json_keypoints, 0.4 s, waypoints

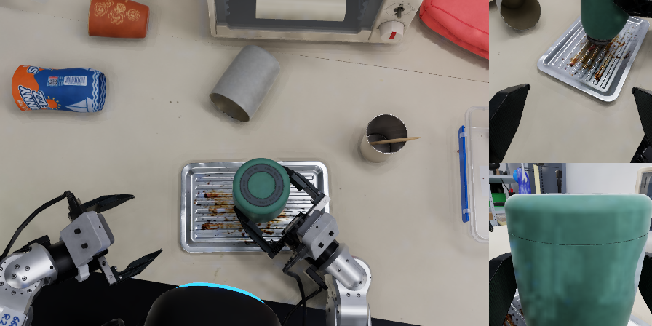R 262 -17 90, 54 82 19, 83 -55 -1, 78. L 189 136 88, 57 -72 -40, -79 -62 -1, 81. Camera 86 -23 940, 24 4 -97, 16 -99 0
{"right": {"points": [197.1, -115.3, 67.1, 221.3, 9.9, 90.4, 303.2, -44.2, 89.3]}, "left": {"points": [120.4, 222.9, 135.5, 148.8, 105.2, 87.4, 228.4, 167.7, 87.9]}}

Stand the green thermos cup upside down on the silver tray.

{"right": {"points": [195.6, -111.7, 70.1, 235.7, 2.1, 95.9, 283.5, -29.0, 95.6]}, "left": {"points": [120.3, 222.8, 135.3, 148.5, 104.9, 87.3, 228.6, 167.8, 87.9]}}
